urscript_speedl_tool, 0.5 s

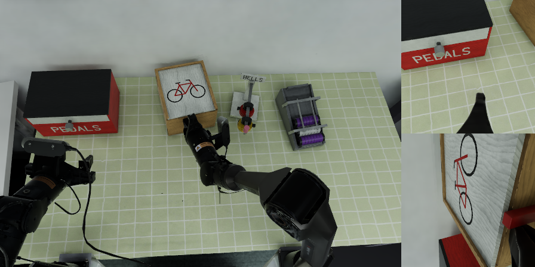R -7 804 405, -33 43 84, 15 90 -40, 0. L -267 682 241, 10 71 70, 99 0 -13, 59. Camera 909, 4 91 42, 100 -4 0

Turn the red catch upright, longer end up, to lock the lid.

speedl(in_tool([-0.012, 0.007, -0.033, 0.00, 0.00, 0.00]), a=5) # right
rq_move(255) # right
speedl(in_tool([0.000, 0.000, 0.000, 0.00, 0.00, 0.00]), a=5) # left
rq_move(102) # left
